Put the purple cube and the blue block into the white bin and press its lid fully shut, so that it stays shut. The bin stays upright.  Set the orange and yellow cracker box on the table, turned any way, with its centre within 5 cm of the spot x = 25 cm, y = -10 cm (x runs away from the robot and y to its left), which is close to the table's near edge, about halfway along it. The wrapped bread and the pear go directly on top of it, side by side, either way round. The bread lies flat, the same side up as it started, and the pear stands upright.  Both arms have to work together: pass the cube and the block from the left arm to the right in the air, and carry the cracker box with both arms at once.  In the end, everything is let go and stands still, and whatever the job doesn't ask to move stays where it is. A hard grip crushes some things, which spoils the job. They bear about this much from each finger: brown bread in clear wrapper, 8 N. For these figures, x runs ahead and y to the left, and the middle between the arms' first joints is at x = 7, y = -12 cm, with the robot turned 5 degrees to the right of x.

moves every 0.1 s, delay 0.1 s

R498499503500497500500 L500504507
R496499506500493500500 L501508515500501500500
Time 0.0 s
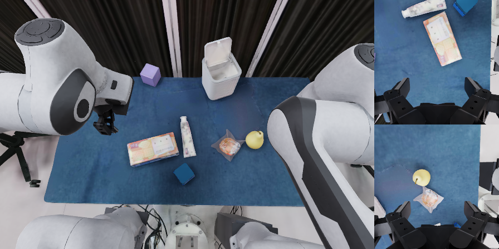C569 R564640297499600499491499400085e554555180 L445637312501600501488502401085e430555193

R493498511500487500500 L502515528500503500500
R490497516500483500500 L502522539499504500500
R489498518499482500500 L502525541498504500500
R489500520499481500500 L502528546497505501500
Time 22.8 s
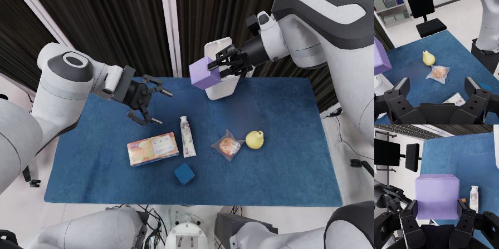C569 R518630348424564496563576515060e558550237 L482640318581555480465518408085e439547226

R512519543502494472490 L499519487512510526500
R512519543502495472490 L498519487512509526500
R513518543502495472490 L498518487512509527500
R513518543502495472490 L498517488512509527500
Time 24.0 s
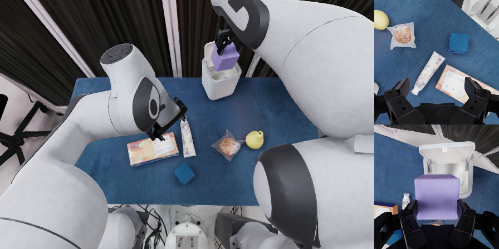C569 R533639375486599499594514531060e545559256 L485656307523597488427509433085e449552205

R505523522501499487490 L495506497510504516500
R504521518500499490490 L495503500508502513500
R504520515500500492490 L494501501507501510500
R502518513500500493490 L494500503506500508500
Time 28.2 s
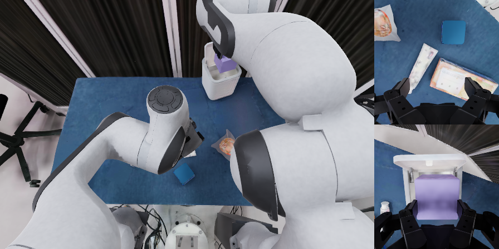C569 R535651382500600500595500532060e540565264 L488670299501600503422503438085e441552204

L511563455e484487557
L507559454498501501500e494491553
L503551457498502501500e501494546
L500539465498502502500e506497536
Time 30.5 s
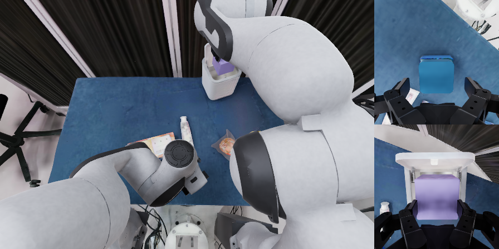C569 R533655381500600501594500533060e539565264 L492696278500600500421500439085e437547227

R500535498
R501537501
R501539503 L500508500
R501540505 L500515501
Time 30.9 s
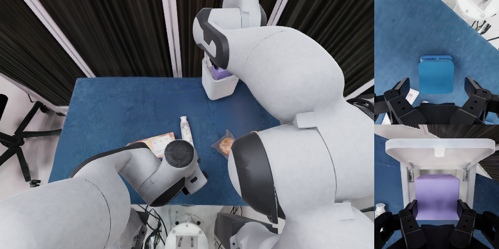C569 R533664379501600501594499534060e539566264 L492696278500600500421500439085e438547228

R500537506 L500524500
R500533507 L498531500
R500525507 L498532500
R500520507 L498530501
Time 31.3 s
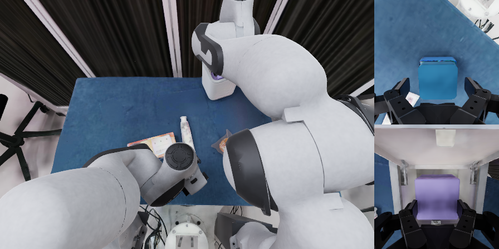C569 R533674378503600500594497534060e538568266 L492702278500600501420501440085e442548233

R499513507499501503490 L500522501
R498508507499501503490 L502515502
R498506507500501503490 L503508503
R498505507500501503490 L503502504
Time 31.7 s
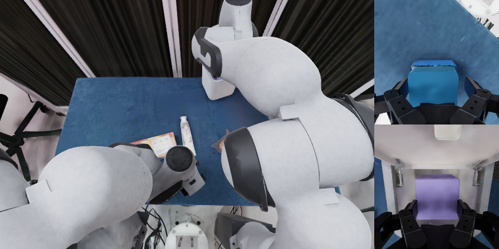C569 R534677378503600500594497535060e537569267 L491709277499600500420499439085e449550243

R498505507500501503490 L503499504
R498505507500501503490 L502498504
R498505507500501503514 L502498503501500499460
R498504507500501502512 L501498503501500500460
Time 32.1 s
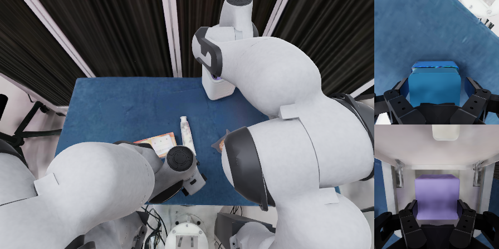C569 R533677379502600500594498534060e537569268 L492710278499600500420499439083e450550244

R498502506500501501512 L501498503500500500460
R498500505500500501507 L501499502500500500460
R498499502 L501499501500500500460
L501499501500500500460
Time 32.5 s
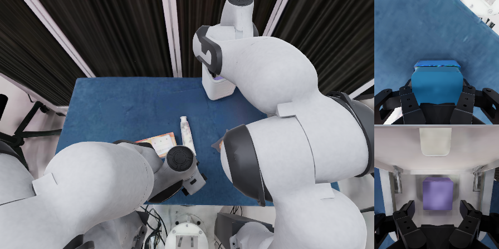C569 R533678380500600501594500534072e537570269 L492709278500600500420500439056e450550244

R500499498 L501499501500500500460
R501499497
R501499497
R501499497
R500499498
R500491498 L501490501
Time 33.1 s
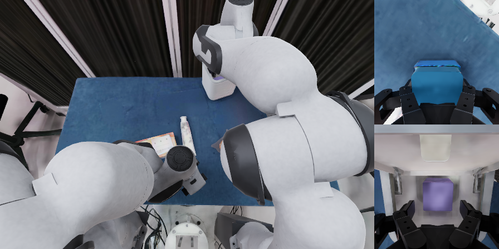C569 R533678380500600500594500534072e537571269 L492709278500600500420500439056e450550244

R500482498 L501481501
R500463499500500500513 L501459505
R501446498500500500513 L500438508
R501433496500500499512 L499419510500501498490
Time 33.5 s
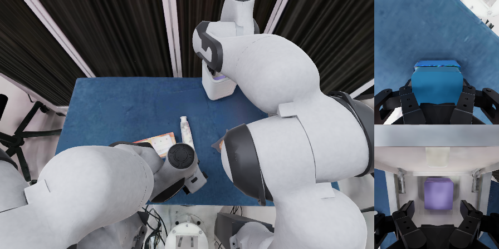C569 R532674381499600500594501534079e538570269 L492707279499600499421498438056e447549240

R503427493 L499408508500500494490
R506447493501501497500 L498427502500500494490
R506458490500502498500 L499437497498499489490
R506468487500503499500 L501447493494497486490
